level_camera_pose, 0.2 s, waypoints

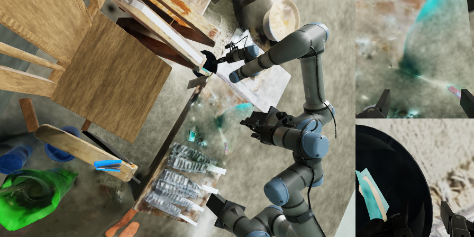R 841 1257 201, -32 94 -12, 89 35 31, 44. L 626 668 -176, 0 100 -1, 73 -1 -69, 87. Camera 1313, 39 91 -15, 92 -39 0
R710814300468594488589535531044 L656667206500600499573499431087

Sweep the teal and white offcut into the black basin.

R715801302468594488589535531048 L656667206500600499573500432087
